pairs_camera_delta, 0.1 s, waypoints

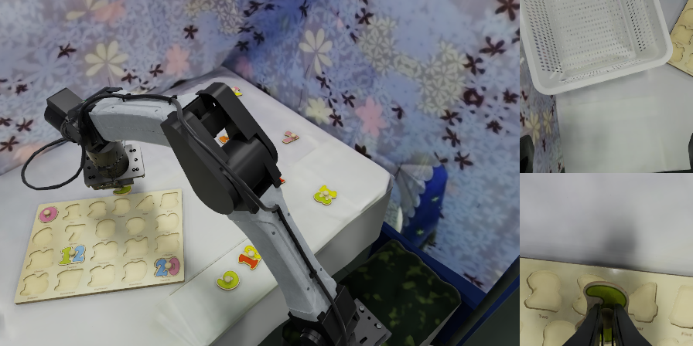R -273 17 840, -12 38 92, 96 -18 20, 10. L -453 153 395, -29 31 90, 79 -45 41, 98. Camera 707, 0 -67 -74

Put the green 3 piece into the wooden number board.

R: position x=-10 y=+18 z=+16 rotation rx=+0.5 ry=+1.9 rz=-0.1 grip=-10 | L: position x=+0 y=+0 z=+0 rotation rx=+0.1 ry=+0.0 rz=+0.0
